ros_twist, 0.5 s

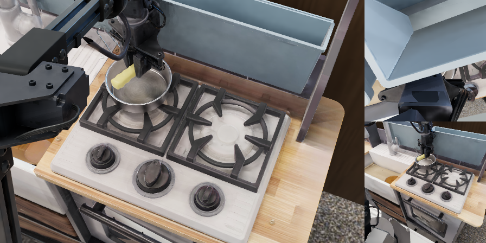R 376 57 68, -1 -1 -100, -36 -93 1, 13. Camera -6 -160 595, 50 20 -84, 36 -93 0

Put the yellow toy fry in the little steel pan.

twist: {linear: {x: 0.006, y: -0.010, z: -0.054}, angular: {x: 0.00, y: 0.00, z: 0.00}}
gripper: {position: 0.000}
